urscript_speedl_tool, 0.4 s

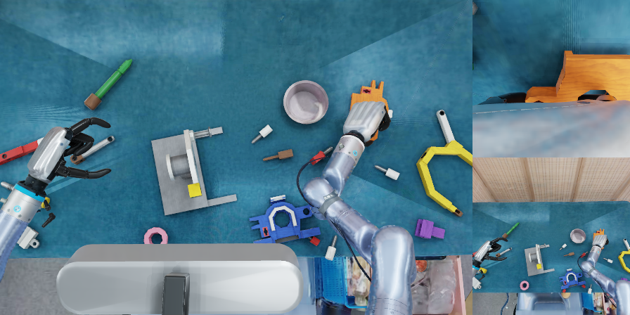R 335 1127 259, 31 95 -5, 15 0 99, 57, tips -20 86 127, -34 129 145, -35 76 91, -47 74 74, -61 70 60. L -254 882 163, 98 17 3, 1 -27 96, 78, tips 14 80 136, 30 142 150, 31 83 91, 43 84 73, 56 79 58. Camera 1152, 0 99 16, 100 0 0

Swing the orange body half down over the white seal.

speedl(in_tool([0.005, -0.006, -0.070, 0.14, 0.08, -0.42]), a=5) # right
rq_move(229) # right
set_thumb([0.000, 0.000, 0.000]) # right
set_index([0.000, 0.000, 0.000]) # right
set_middle([0.000, 0.000, 0.000]) # right
set_ring([0.000, 0.000, 0.000]) # right
set_little([0.000, 0.000, 0.000]) # right
speedl(in_tool([0.000, 0.000, 0.000, 0.00, 0.00, 0.00]), a=5) # left
rq_move(46) # left
set_thumb([0.000, 0.000, 0.000]) # left
set_index([0.000, 0.000, 0.000]) # left
set_middle([0.000, 0.000, 0.000]) # left
set_ring([0.000, 0.000, 0.000]) # left
set_little([0.000, 0.000, 0.000]) # left
